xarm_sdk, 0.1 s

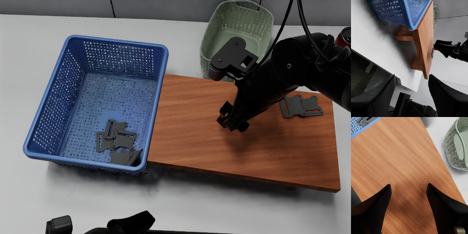R 314 -83 155, 18 30 -94, 81 -58 -4, 63. L 92 70 145, 66 -60 -44, 33 -29 90, 57. Camera -2 11 691, 48 2 -88, 5 -100 0
right.set_servo_cartesian([314.2, -83.3, 155.0, -177.8, -20.3, 53.5])
right.set_gripper_position(538)
left.set_servo_cartesian([92.2, 69.6, 145.3, 116.4, 0.3, 47.9])
left.set_gripper_position(485)

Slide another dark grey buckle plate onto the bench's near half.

right.set_servo_cartesian([329.6, -143.2, 158.3, -179.3, -21.2, 72.4])
right.set_gripper_position(542)
left.set_servo_cartesian([92.3, 69.7, 145.3, 116.5, 0.3, 47.9])
left.set_gripper_position(491)
